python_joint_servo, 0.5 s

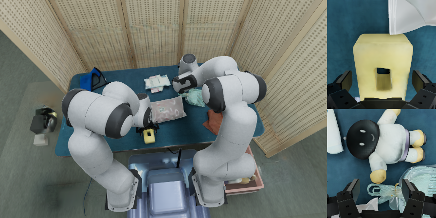R joints -6 20 14 -125 -18 158 -21, 614 -158 127, 26 -1 -97, -3 -100 0, 60. L joints -36 6 9 -159 -19 152 -62, 286 95 36, -24 -3 -97, 13 -99 0, 85. Camera -171 0 1114, 51 -1 -86, -4 -100 -2
right.servo_j([-0.100, 0.349, 0.241, -2.177, -0.322, 2.757, -0.359])
right.gripper.move(0.060)
left.servo_j([-0.623, 0.104, 0.151, -2.777, -0.334, 2.656, -1.076])
left.gripper.move(0.085)

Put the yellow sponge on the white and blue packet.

right.servo_j([-0.100, 0.349, 0.242, -2.177, -0.321, 2.757, -0.361])
left.servo_j([-0.622, 0.132, 0.140, -2.771, -0.361, 2.671, -1.058])
left.gripper.move(0.045)
